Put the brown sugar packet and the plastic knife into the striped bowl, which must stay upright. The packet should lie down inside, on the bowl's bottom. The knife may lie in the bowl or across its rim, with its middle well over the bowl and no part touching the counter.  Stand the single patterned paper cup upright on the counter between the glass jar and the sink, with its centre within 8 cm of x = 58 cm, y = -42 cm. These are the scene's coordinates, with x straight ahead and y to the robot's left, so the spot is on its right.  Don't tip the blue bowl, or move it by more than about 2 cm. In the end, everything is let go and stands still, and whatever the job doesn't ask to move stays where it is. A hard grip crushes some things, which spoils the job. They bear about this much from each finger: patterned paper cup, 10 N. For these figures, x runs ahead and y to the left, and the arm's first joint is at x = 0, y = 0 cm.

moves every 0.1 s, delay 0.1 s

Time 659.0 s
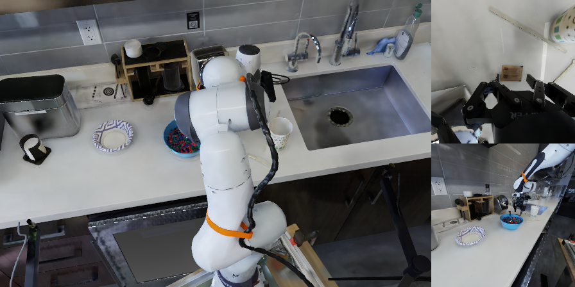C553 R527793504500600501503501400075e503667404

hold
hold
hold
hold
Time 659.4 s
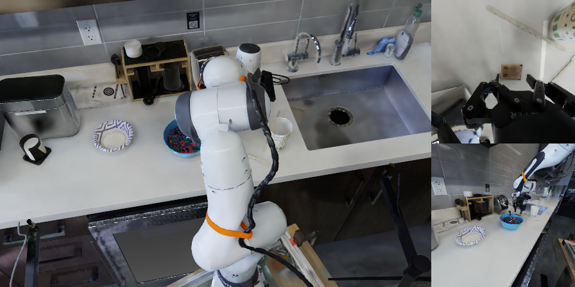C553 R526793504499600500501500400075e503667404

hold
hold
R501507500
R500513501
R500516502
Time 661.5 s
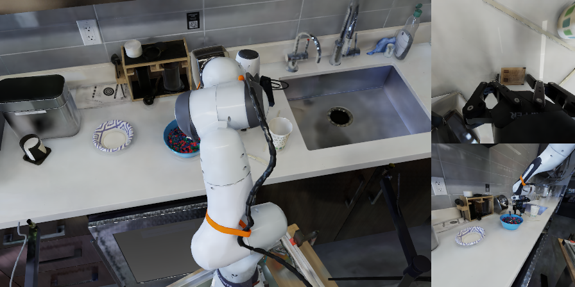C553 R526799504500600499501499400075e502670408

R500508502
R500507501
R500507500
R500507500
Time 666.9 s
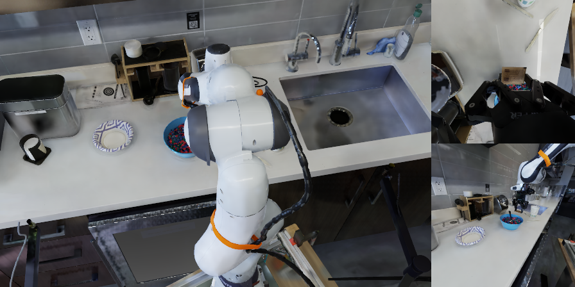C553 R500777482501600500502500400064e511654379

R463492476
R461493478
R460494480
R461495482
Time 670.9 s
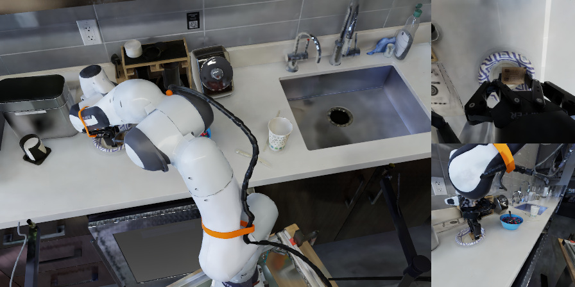C553 R406793478502600502503502400064e473674395

R493511503498501502507
R493510502497501502507
R493509502497501502506
R494509502497501502500
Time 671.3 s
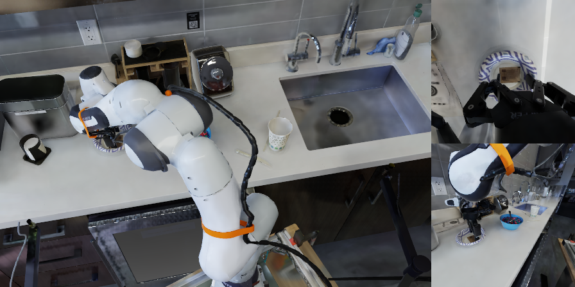C553 R405793478501600502503502400071e472675395

R495509502
R497507503
R499504502
hold
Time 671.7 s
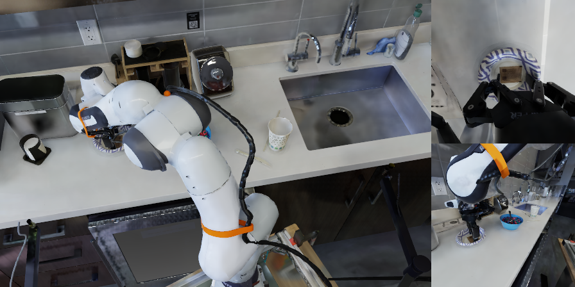C553 R404796479500600500502500400071e471676397

R500498499
R501497498
R501497497
R502498497
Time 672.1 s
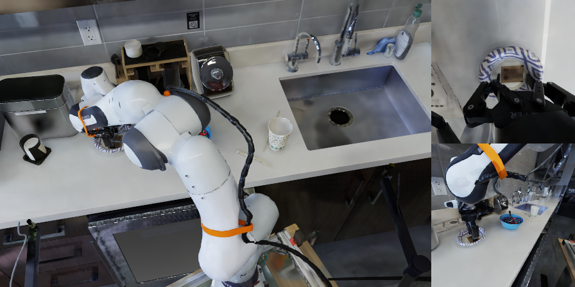C553 R403796479499600500502500400071e471677397

R502498497
R503498497
R502498498
R502498498
R502498498
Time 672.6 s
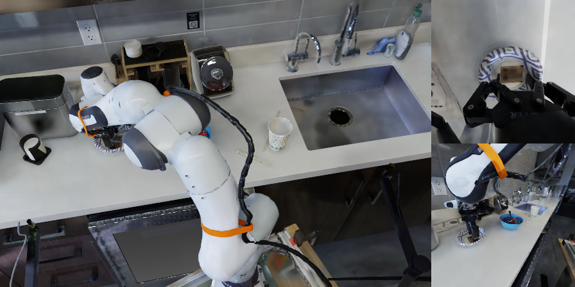C553 R404796479500600500502500400071e471677397

R501498499
R501498499
R501499499
hold
hold
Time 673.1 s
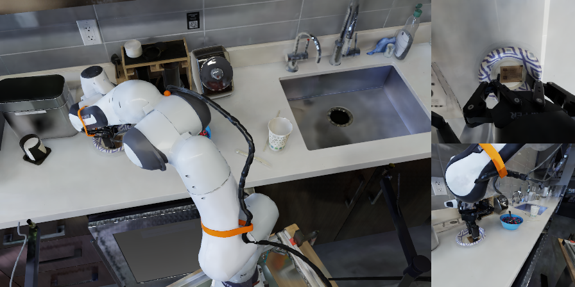C553 R404795479500600500502500400071e472676397

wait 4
R501487499
R501474500
R511459499501502500500
R521448498501503500500
R535454497501505499500
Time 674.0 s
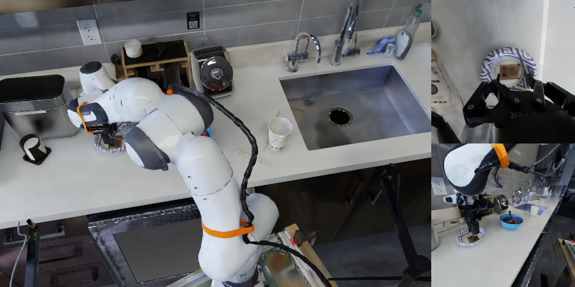C553 R405787479499600499502499400071e475673395

R545463495501506498500
R550473494501507498500
R552483493501507498493
R553489492501507498493
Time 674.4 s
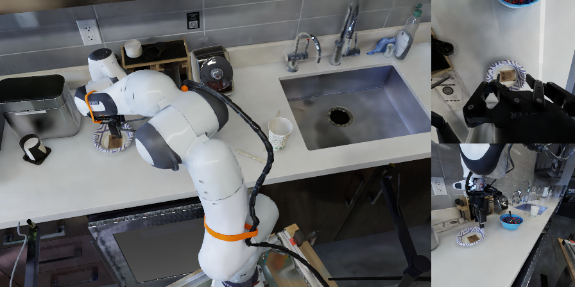C553 R417777478499600498497498400070e483665390

R553492492502507498495
R553494493502507499500
R552495495503508499500
R551496497504508500500
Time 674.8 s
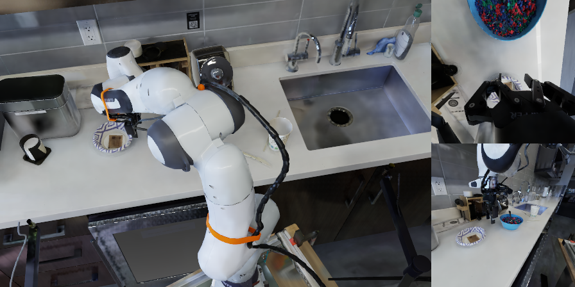C553 R433775475500600496491496401064e491660386

R535497499504506500500
R534498499504506500494
R536498500505506500494
R543499501505507500500
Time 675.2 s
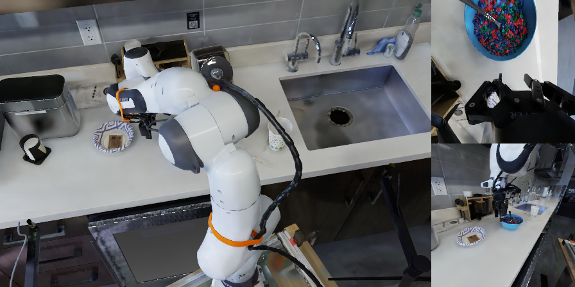C553 R444775473500600496486496401058e497657382

R534498503505505500500
R536497502505506500500
R538497502505506500500
R543497502505506500500
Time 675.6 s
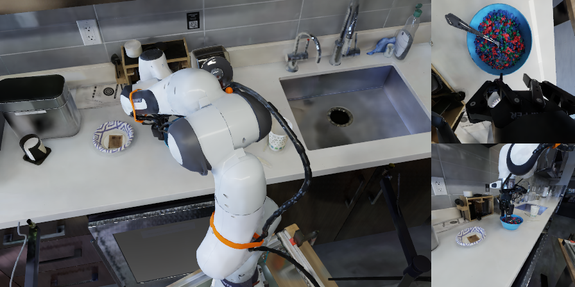C553 R455775471500600496481496402058e503655379

R548497502504507500495
R550497501504507500495
R550496501505507500500
R535496503505504500500
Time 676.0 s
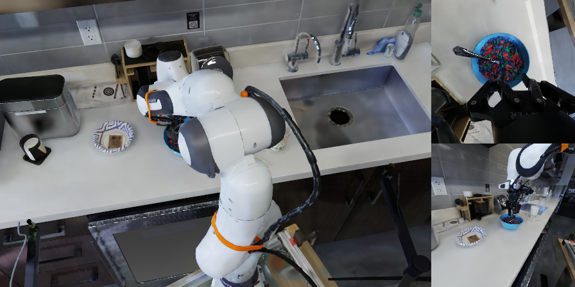C553 R470775470500600496474496404053e509654375

R534496503505504500500
R537496503505504500500
R544497504505505500500
R535497505505504500500
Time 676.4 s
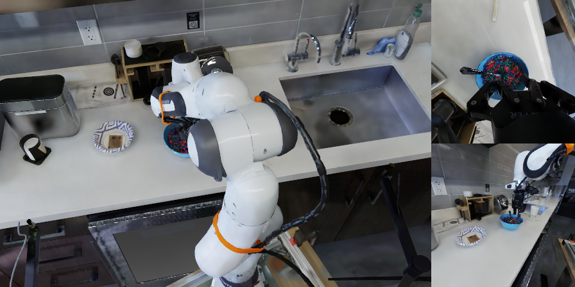C553 R481775468500600496469496405053e514653372

R536496505505504500494
R538496504505504500494
R545496504504504500500
R550497504504505500500
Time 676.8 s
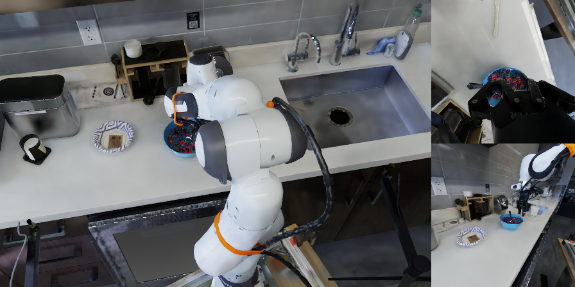C553 R492775467500600496464496407047e518652368

R552497504505505499500
R552497503505505499500
R536496505505503499500
R536497505505503500495
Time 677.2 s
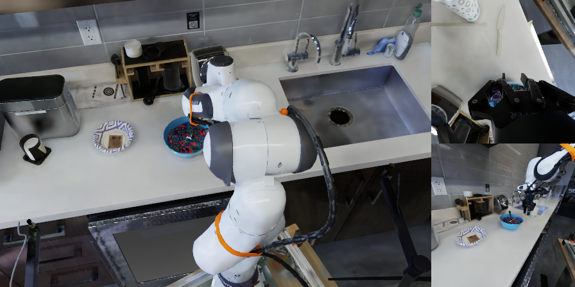C553 R506776465499600496459496409047e521652365

R536497506505504499495
R538498506505504499500
R537498506504503499500
R527497507504502499500
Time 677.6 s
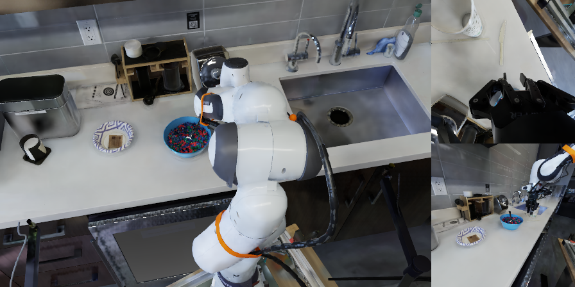C553 R515776464499600496455496411042e524652363

R523497508504502499500
R520498508505501498500
R520498508505501498500
R520498509504501498500
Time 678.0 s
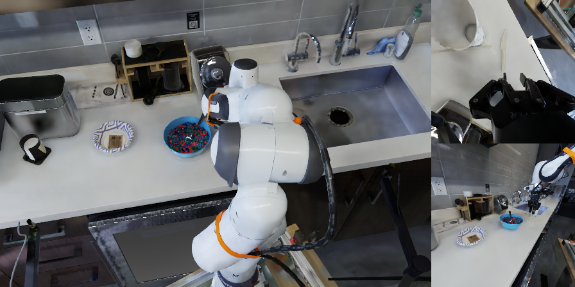C553 R520776463499600496454496411042e524652363

R519497509504501498500
R518497509504501498500
R518497509504501498500
R518497509504501498500
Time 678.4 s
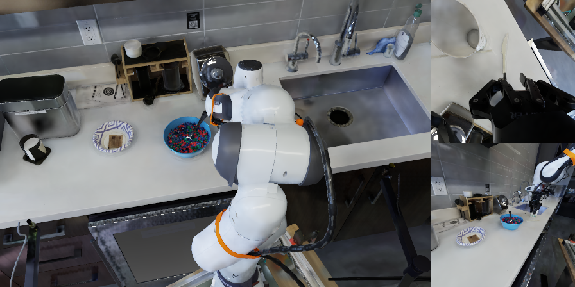C553 R523777463499600496452496412042e525652362

R515497510504501498500
R512496510505500498500
R510496510505500498500
R509496510504500498500
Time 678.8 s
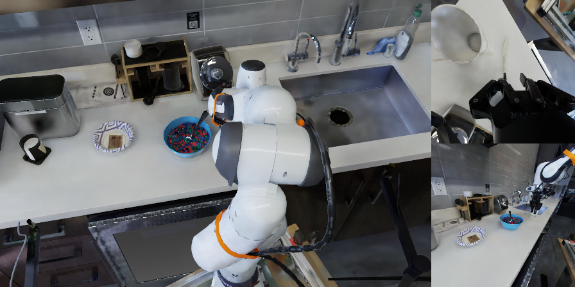C553 R525777463499600496452496412042e525652362

R509496510504500498500
R509496510504500498500
R508496509504500499500
R505497506
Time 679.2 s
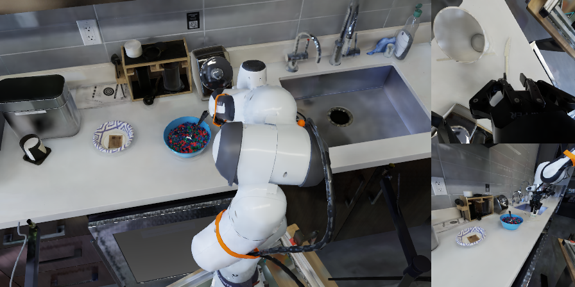C553 R526776464500600499452499412042e525652362

R502498503
hold
hold
hold
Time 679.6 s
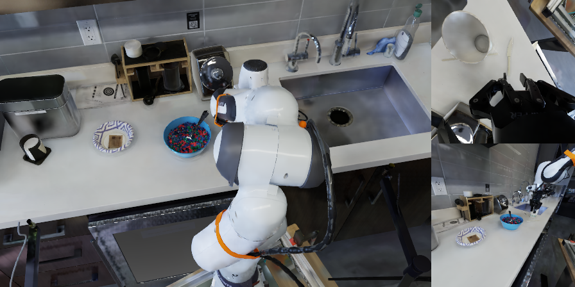C553 R527776465500600501452500412042e526652362

hold
R503514499499500500494
R507527497499501500494
R509539497499501500493
R509544498
R506542500
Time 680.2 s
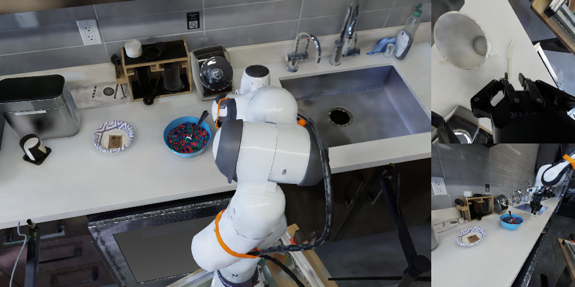C553 R529783464500600501451501413033e524652365

R503533502
R501528503
R499523504
R498520504
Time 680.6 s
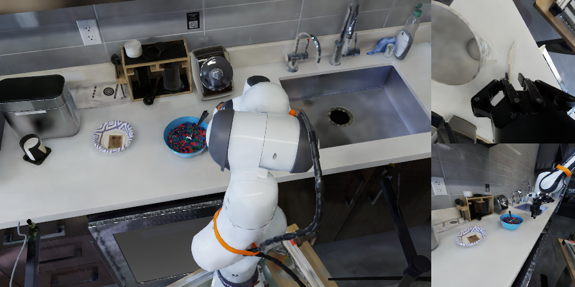C553 R531791463500600501451501413033e521653371

R498516504
R498514503
R498514503
R498512503
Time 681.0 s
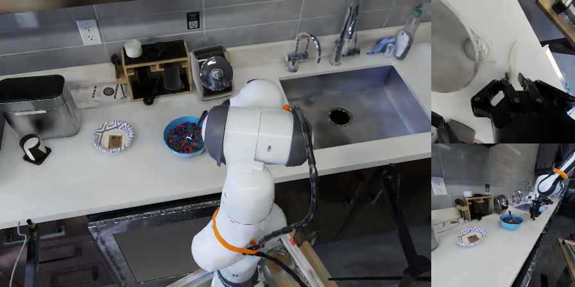C553 R531794463500600500451500413033e519653375

R498513503
R498514502
R498513502
R498511502
